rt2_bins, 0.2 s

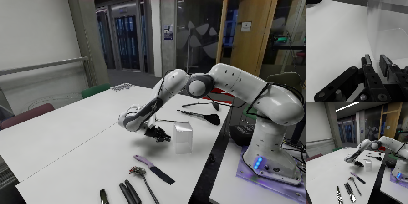R 485 72 37, -72 -50 -47, -53 84 -8, 21. Camera 90 750 657, 54 -73 -41, -81 -58 -5

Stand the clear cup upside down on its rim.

0 136 134 157 143 119 133 198
